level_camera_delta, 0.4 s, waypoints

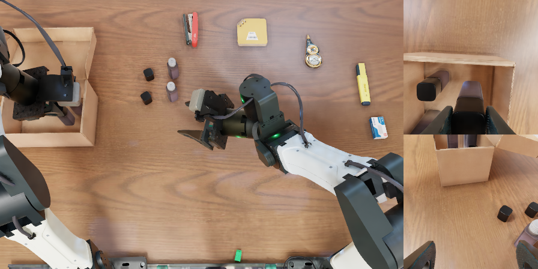R -34 754 297, -90 38 23, 23 -6 97, 62. L -310 740 317, 29 96 4, 6 2 -100, 26. Camera 886, 0 95 33, 100 0 0

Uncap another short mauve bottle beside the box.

R500500500500500500501 L535434509509506495474
